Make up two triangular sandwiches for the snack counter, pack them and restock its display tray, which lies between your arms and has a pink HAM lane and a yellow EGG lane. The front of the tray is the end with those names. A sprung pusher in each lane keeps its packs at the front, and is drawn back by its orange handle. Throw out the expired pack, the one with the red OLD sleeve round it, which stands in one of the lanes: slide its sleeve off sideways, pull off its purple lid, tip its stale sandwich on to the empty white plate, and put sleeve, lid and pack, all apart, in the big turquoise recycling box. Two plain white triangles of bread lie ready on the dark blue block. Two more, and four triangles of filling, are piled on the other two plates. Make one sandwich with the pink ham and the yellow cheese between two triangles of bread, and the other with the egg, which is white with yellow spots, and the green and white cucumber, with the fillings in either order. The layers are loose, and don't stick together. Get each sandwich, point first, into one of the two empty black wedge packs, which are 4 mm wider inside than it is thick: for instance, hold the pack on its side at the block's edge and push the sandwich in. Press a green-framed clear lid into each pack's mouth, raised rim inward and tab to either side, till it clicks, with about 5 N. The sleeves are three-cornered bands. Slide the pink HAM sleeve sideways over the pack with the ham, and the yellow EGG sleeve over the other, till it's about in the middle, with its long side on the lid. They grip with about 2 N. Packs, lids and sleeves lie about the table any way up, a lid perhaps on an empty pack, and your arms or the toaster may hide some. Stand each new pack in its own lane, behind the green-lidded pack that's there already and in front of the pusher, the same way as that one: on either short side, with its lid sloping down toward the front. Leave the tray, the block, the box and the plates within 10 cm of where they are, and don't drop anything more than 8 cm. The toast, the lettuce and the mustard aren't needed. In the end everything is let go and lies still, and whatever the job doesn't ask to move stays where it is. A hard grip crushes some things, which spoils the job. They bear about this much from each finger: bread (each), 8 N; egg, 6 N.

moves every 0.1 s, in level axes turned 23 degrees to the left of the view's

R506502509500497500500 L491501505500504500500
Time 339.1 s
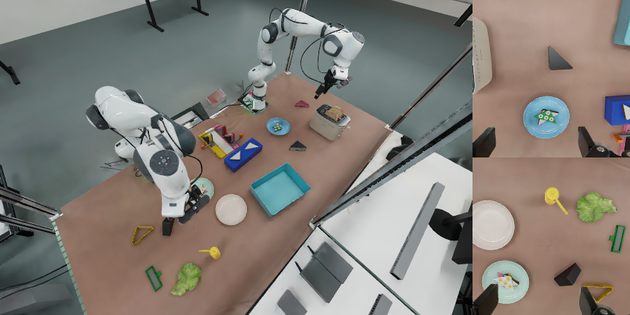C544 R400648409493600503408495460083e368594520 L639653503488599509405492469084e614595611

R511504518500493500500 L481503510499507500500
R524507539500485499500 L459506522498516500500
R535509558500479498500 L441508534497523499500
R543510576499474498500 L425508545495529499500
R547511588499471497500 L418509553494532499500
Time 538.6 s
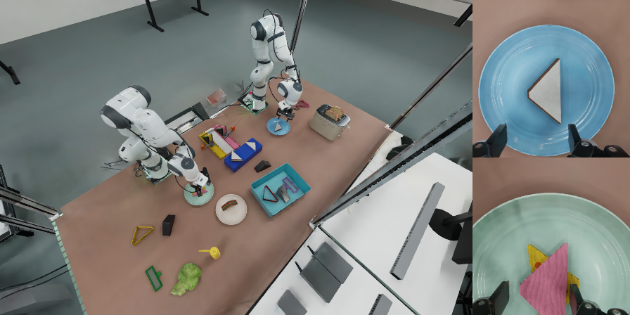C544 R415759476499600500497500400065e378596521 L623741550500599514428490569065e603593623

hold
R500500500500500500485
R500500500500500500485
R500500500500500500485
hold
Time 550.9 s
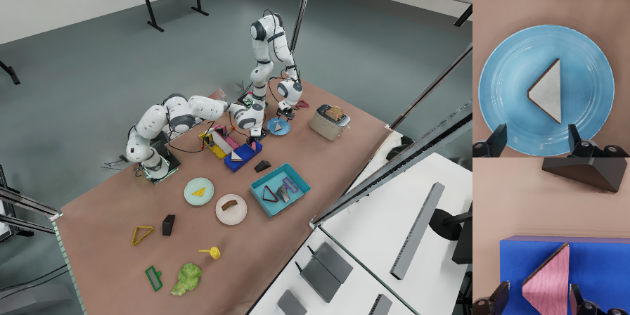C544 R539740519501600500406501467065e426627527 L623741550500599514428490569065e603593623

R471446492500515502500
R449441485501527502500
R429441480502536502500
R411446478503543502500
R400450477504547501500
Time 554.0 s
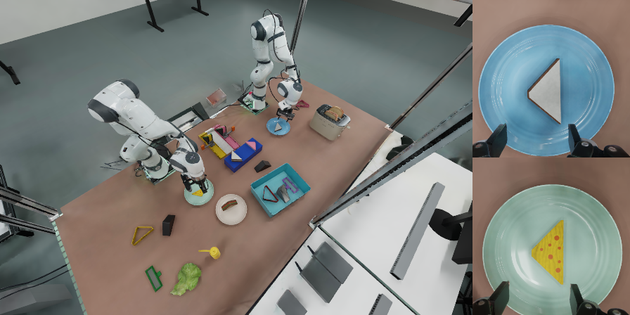C544 R423743472499600501489499599065e368592531 L623741550500599514428490569065e603593623

R497502503
R500501503
R501500502
R502499501
R502499501
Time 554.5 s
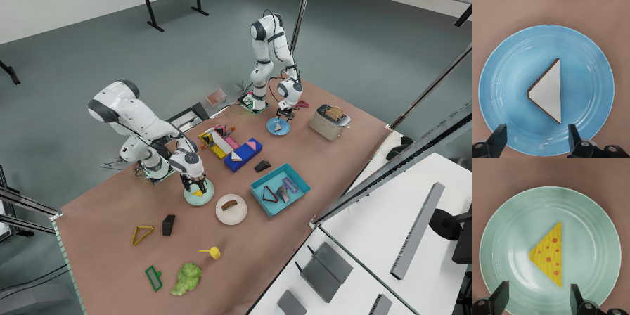C544 R422743472499600501490499599065e368592531 L623741550500599514428490569065e603593623

hold
hold
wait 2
R498503499
R496507499
R491517500500498500500
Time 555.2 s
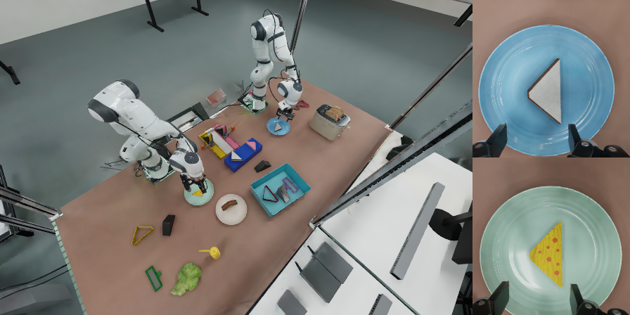C544 R422744472500600501490499600065e369592531 L623741550500599514428490569065e603593623

R486527500500497500500
R483533500500495500500
R482536499500495501500
R486533498501496501500
R490529498501496501500
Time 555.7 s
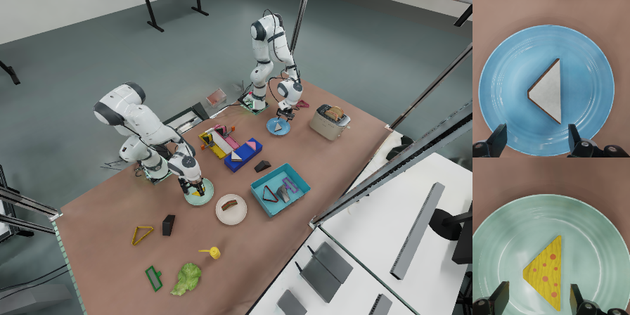C544 R417753473500600500487500599065e374594526 L623741550500599514428490569065e603593623

R494524497501497501500
R496521497
R498516497
R499512497
R500508496
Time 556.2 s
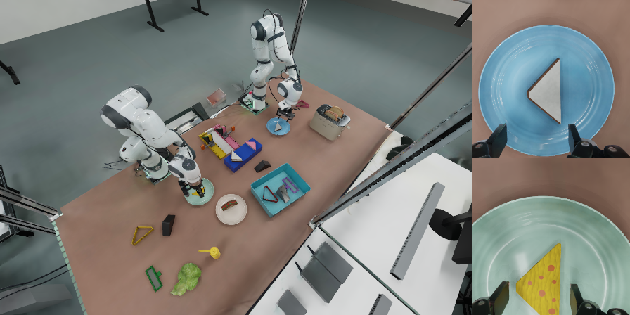C544 R416758473500600500487500599065e378596521 L623741550500599514428490569065e603593623

R500506496
R501505496
R501505496
R501506496
R501507496
R501508496
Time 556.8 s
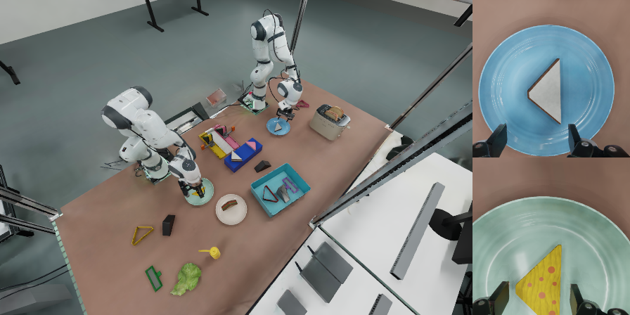C544 R416759473500600500486500599065e379596520 L623741550500599514428490569065e603593623

R501507496
R501506496
R501505497
R502504497
R502503497
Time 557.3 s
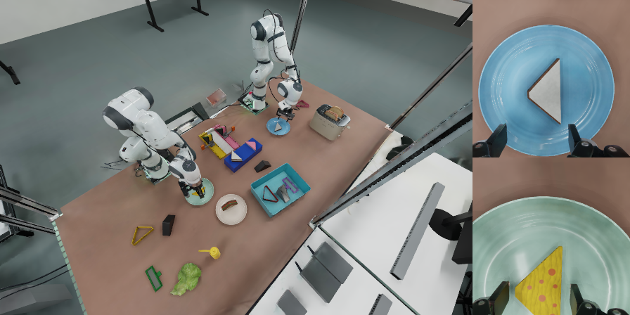C544 R415760473500600500486500599065e380597519 L623741550500599514428490569065e603593623

R502503497
R502503497
R501502498
hold
hold
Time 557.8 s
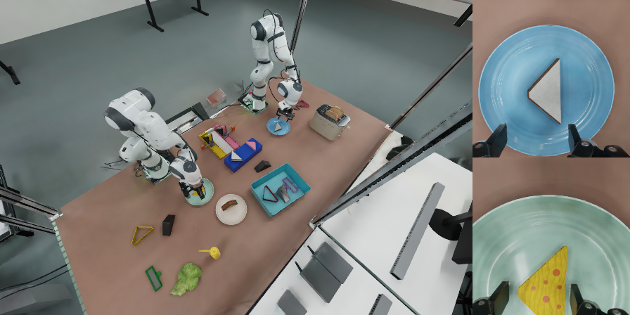C544 R416761472499600501485499599065e381597518 L623741550500599514428490569065e603593623

hold
hold
hold
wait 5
R500499502500500500485
R500499502500500500485
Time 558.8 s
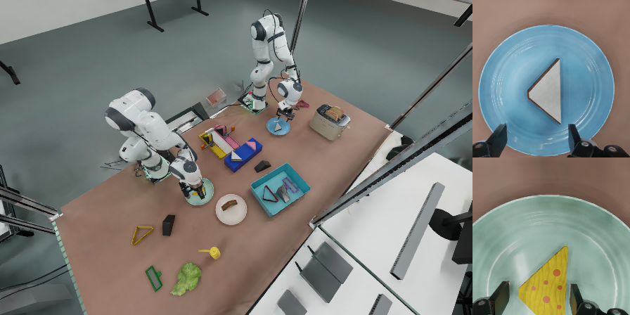C544 R416761472499600501485499599057e381597518 L623741550500599514428490569065e603593623

R500499502500500500485
hold
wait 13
R499496500
R500494500
R500490499
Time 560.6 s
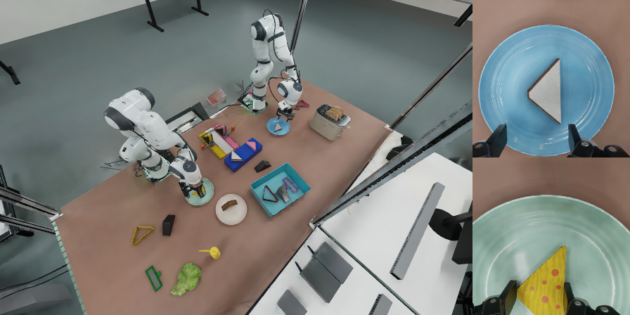C544 R416761472500600501485499599050e381597519 L623741550500599514428490569065e603593623

R501487500
R500488500
R500490500
R499493500
R499496499
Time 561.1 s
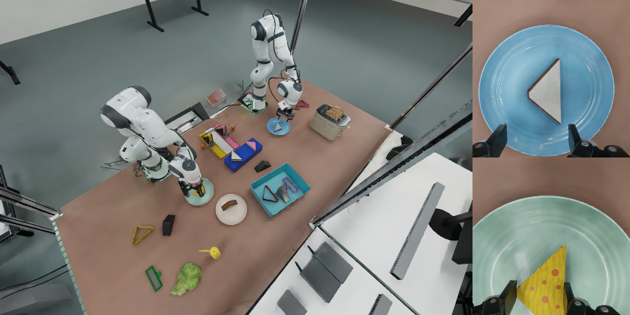C544 R416757472500600501486499599050e378596522 L623741550500599514428490569065e603593623

R499498499
hold
hold
R499499498
R500499498
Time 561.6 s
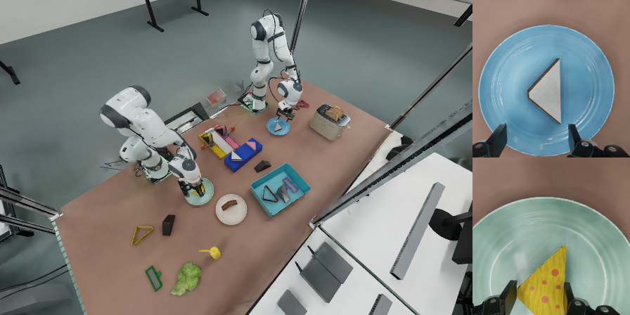C544 R416757473500600501486499599050e378595522 L623741550500599514428490569065e603593623

R500499497
R500500497
R501500497
R501500498
R501500498
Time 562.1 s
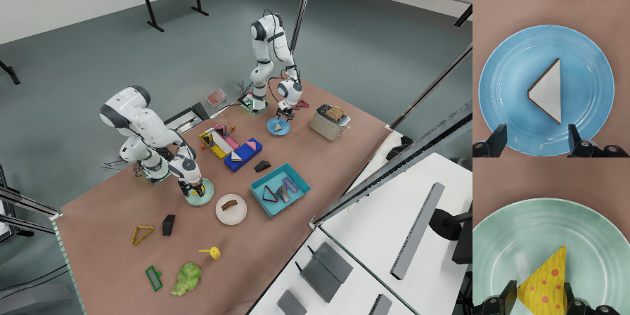C544 R416757473499600501485499599050e377595522 L623741550500599514428490569065e603593623

R501500498
hold
hold
hold
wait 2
R508496503
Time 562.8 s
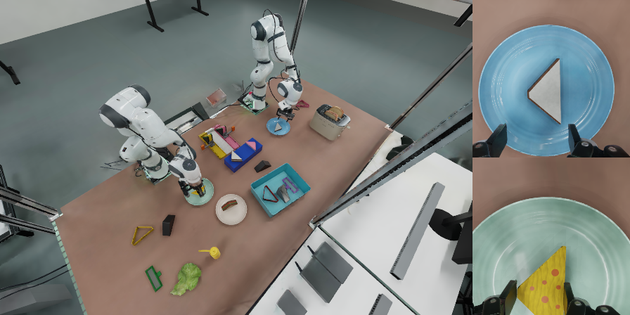C544 R416757472499600501485499599050e377595522 L623741550500599514428490569065e603593623

R517491507
R538479515
R556468522
R572457529
R579451533
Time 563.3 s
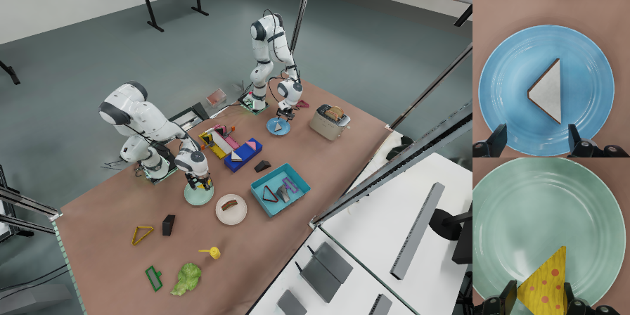C544 R431749477498600501486499599050e376594527 L623741550500599514428490569065e603593623

R581450533500495499500
R581451533500490499500
R581456533501480499500
R583460534501471499500
R585467535502461499500
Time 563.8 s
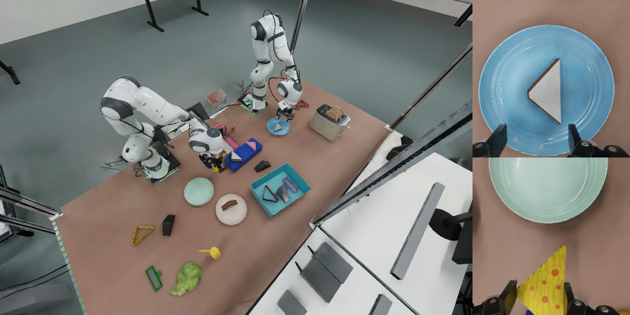C544 R460729488499600498466502594050e376593534 L623741550500599514428490569065e603593623

R588474535503454499500
R590487535503451500500
R594498536504449501500
R596510536504448502500
R598517536504448502500
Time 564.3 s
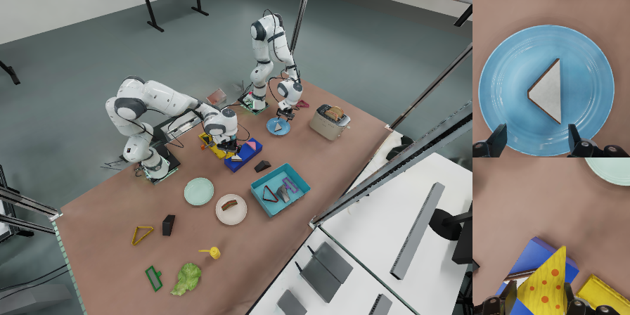C544 R489718500501600498418502557050e387596533 L623741550500599514428490569065e603593623

R599525535503448502500
R600530536503448502500
R599539537503448502500
R599545538504448502500
R588548535504454501500
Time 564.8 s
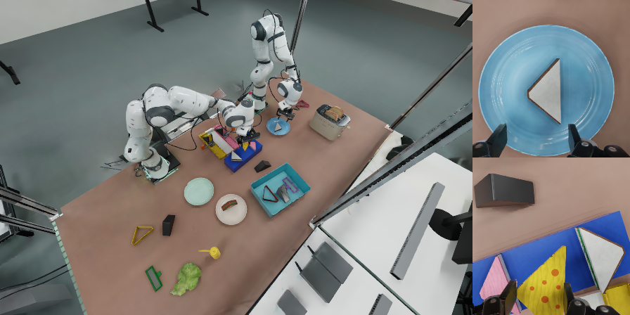C544 R520724511500600497400500497050e409609526 L623741550500599514428490569065e603593623

R578548531504461501500
R557539524504473501500
R540529519504481501500
R525519515504489500500
R516513513503493500500
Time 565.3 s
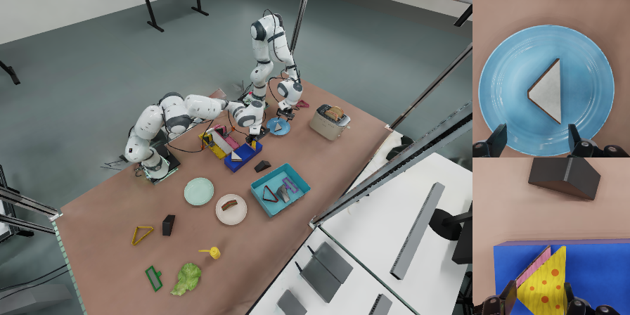C544 R536733515499600498404499471050e423623524 L623741550500599514428490569065e603593623

R510510513503495500500
R507511514503495500500
R507512515503495500500
R506513515504496500500
R506512513503497500500
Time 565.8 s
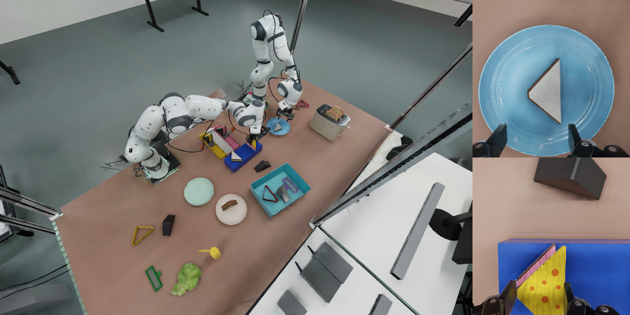C544 R536734517499600499405499468050e424624524 L623741550500599514428490569065e603593623

R506510509503498500500
R505506504
R504502501
R502499500
R500497501
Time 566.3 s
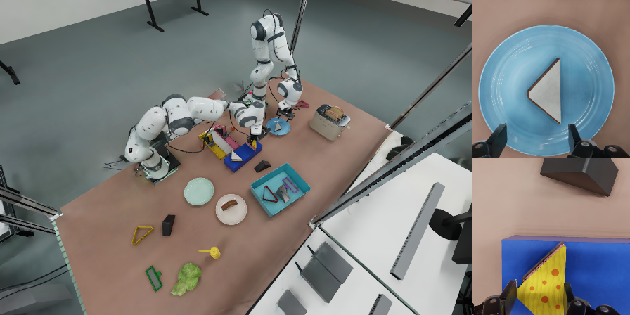C544 R538736518499600500406499466050e426627523 L623741550500599514428490569065e603593623

R499497501
R498498502
R497499502
R497499502
R497499502
R497499501
R497499501
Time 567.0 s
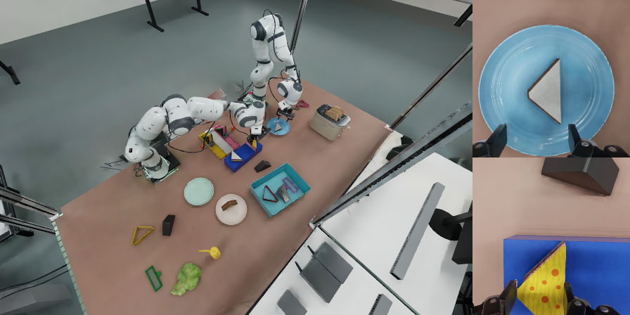C544 R539736518500600501406500466050e426627523 L623741550500599514428490569065e603593623

R497499500
R497499500
R497499500
R497502500
R497505500
R497510500
R498514499
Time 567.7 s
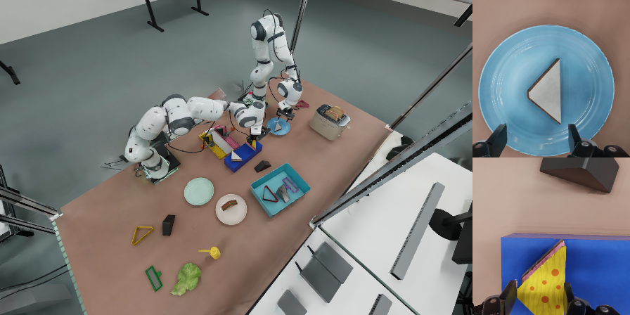C544 R538737519499600501406499466050e426627523 L623741550500599514428490569065e603593623

R500515499
R502515498
R504512497
R505511497
R505509496
